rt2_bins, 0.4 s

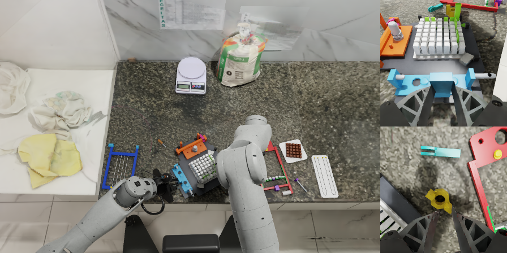R 471 -242 68, 0 1 -100, -19 -98 -1, 22. L 377 31 51, 35 -66 -67, -88 -47 0, 24. Camera 8 12 1236, 47 -2 -88, -2 -100 2

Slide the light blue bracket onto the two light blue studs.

0 118 103 127 129 129 71 193 121 141 146 128 127 126 134
